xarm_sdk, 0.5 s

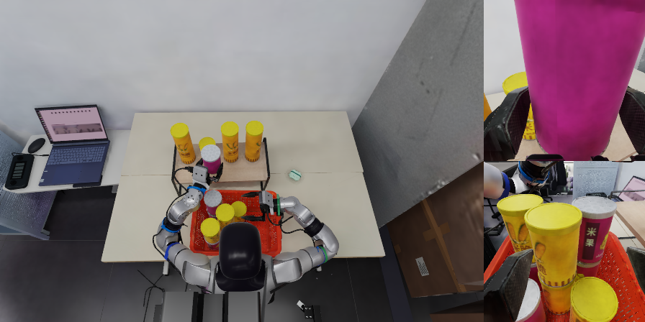R 231 -14 217, 4 98 -18, 100 -4 1, 77. L 382 101 296, 92 -38 -1, -38 -92 -1, 67. Camera -129 11 1174, 50 -2 -86, -3 -100 1
right.set_servo_cartesian([231.3, -14.1, 216.8, 177.1, -79.6, 90.4])
right.set_gripper_position(796)
left.set_servo_cartesian([382.4, 100.6, 296.1, -123.6, -89.0, -79.1])
left.set_gripper_position(700)

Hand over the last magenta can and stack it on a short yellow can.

right.set_servo_cartesian([265.1, -36.2, 277.1, 179.7, -78.7, 87.0])
right.set_gripper_position(846)
left.set_servo_cartesian([329.4, 48.7, 282.4, -169.4, -89.5, -47.9])
left.set_gripper_position(559)
